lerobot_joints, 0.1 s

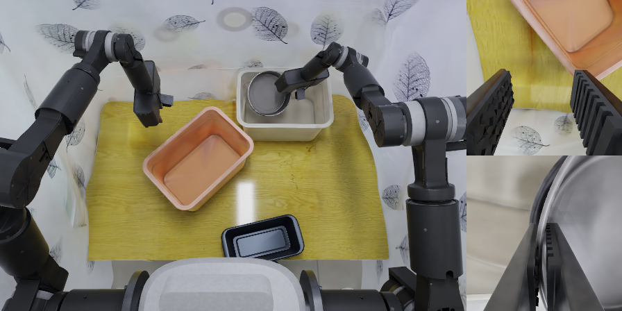R joints 24 96 84 59 31 46 146, 668 -202 182, 19 25 -95, -31 93 18, 4. L joints -69 100 84 -89 -8 -68 -99, 505 192 337, 0 0 -100, -100 -4 0, 36. Camera 73 -32 1182, 34 1 -94, 0 -100 -2
{"right_j1.pos": 23.7, "right_j2.pos": 95.5, "right_j3.pos": 83.7, "right_j4.pos": 59.2, "right_j5.pos": 30.9, "right_j6.pos": 46.5, "right_j7.pos": 146.4, "right_grip.pos": 5, "left_j1.pos": -68.8, "left_j2.pos": 99.8, "left_j3.pos": 83.8, "left_j4.pos": -89.5, "left_j5.pos": -7.6, "left_j6.pos": -68.5, "left_j7.pos": -98.9, "left_grip.pos": 45}

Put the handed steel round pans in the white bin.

{"right_j1.pos": 18.7, "right_j2.pos": 95.7, "right_j3.pos": 83.2, "right_j4.pos": 59.6, "right_j5.pos": 33.9, "right_j6.pos": 42.2, "right_j7.pos": 143.2, "right_grip.pos": 0, "left_j1.pos": -68.8, "left_j2.pos": 99.8, "left_j3.pos": 83.8, "left_j4.pos": -89.5, "left_j5.pos": -7.6, "left_j6.pos": -68.5, "left_j7.pos": -98.9, "left_grip.pos": 45}
